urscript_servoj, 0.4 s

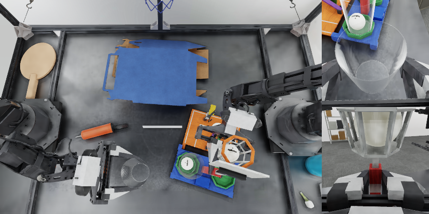R joints -12 10 49 -89 -81 30, -148 -142 160, -95 29 -12, 29 96 1, 19. L joints -35 -3 51 -61 -31 39, -151 76 136, -6 -88 -47, -100 5 4, 69. Camera -127 0 688, 29 1 -96, 0 -100 -1
servoj([-0.2102, 0.1826, 0.8540, -1.5515, -1.4150, 0.5263]) # right
rq_move(194) # right
servoj([-0.6115, -0.0607, 0.8966, -1.0713, -0.5464, 0.6893]) # left
rq_move(38) # left

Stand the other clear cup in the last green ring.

servoj([-0.1058, 0.0901, 0.9840, -1.1222, -1.2241, 0.4289]) # right
rq_move(255) # right
servoj([-0.8013, 0.0940, 0.6766, -1.5773, -0.8731, 0.8479]) # left
rq_move(79) # left
